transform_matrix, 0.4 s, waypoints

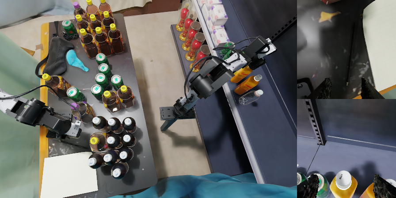R 228 -780 215, 26 -84 -48, -95 -30 1, 62. L -111 208 143, -27 -9 -96, -95 20 24, 35. Camera -206 -141 896, 32 -5 -95, -6 -100 4
right matrix: 0.158 -0.953 0.259 0.228 -0.452 -0.303 -0.839 -0.780 0.878 0.015 -0.478 0.215; gripper: 0.062
left matrix: -0.174 -0.948 -0.267 -0.111 -0.975 0.205 -0.092 0.208 0.141 0.244 -0.959 0.143; gripper: 0.035

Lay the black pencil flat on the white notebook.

right matrix: 0.160 -0.955 0.249 0.225 -0.477 -0.295 -0.828 -0.774 0.865 0.014 -0.502 0.209
left matrix: -0.254 -0.966 -0.039 -0.155 -0.952 0.257 -0.166 0.224 0.171 -0.005 -0.985 0.076; gripper: 0.034
